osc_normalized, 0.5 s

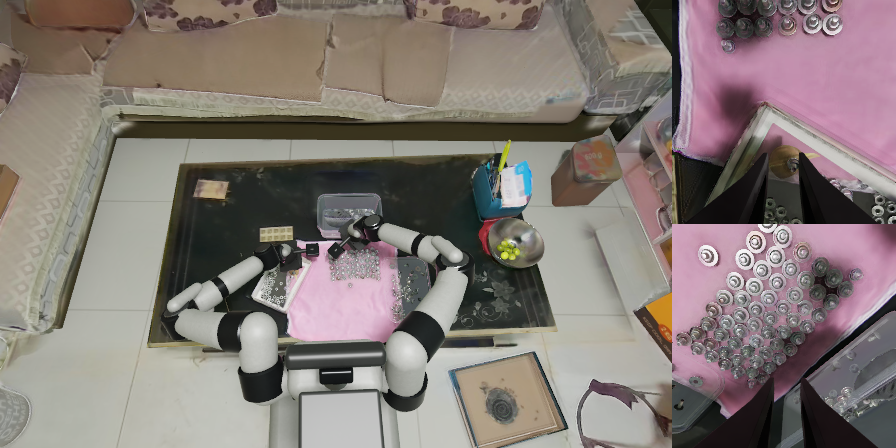R 467 -88 110, 6 2 -100, 76 65 6, 18. L 421 103 70, 8 -34 -94, -100 -6 -7, 21. Camera -140 14 1345, 49 -3 -87, -5 -100 1

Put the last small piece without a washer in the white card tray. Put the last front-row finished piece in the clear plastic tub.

[-0.325, 0.049, -0.103, -0.026, 0.044, 0.239, 0.56, 0.164, -0.232, 0.004, -0.016, -0.018, -0.003, 0.50]
